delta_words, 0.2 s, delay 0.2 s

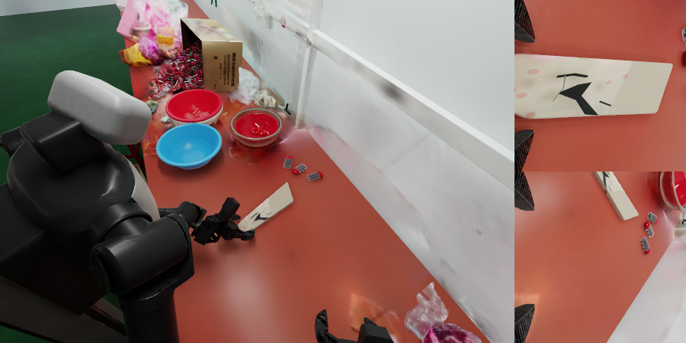R 218 719 181, 15 58 80, 98 0 -19, 92. L -43 951 576, 55 67 50, 67 0 -74, 86. Camera 966, 0 73 68, 100 0 0

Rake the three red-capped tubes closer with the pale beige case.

L left 21 up 50 away 37 cw 8 tipright 1 open 1
